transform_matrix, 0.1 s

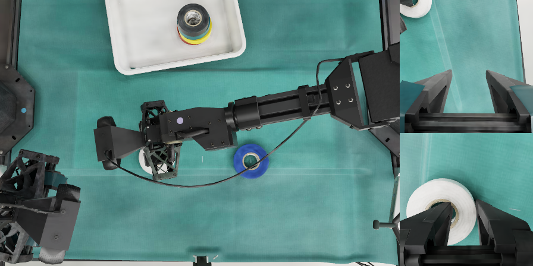R -82 105 19, -4 25 -97, 98 18 0, 25. L -196 239 183, -6 -24 -97, -98 21 1, 39. Camera -159 15 769, 14 -1 -99, 0 -100 1
right matrix: -0.179 0.983 -0.045 -0.082 0.950 0.184 0.251 0.105 0.255 0.002 -0.967 0.019; gripper: 0.025
left matrix: -0.199 -0.978 -0.058 -0.196 -0.948 0.207 -0.243 0.239 0.250 0.007 -0.968 0.183; gripper: 0.039

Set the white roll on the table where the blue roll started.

right matrix: -0.180 0.983 -0.043 -0.084 0.949 0.185 0.254 0.105 0.258 0.005 -0.966 0.022; gripper: 0.014
left matrix: -0.196 -0.980 -0.041 -0.195 -0.952 0.200 -0.233 0.238 0.236 -0.006 -0.972 0.178; gripper: 0.040
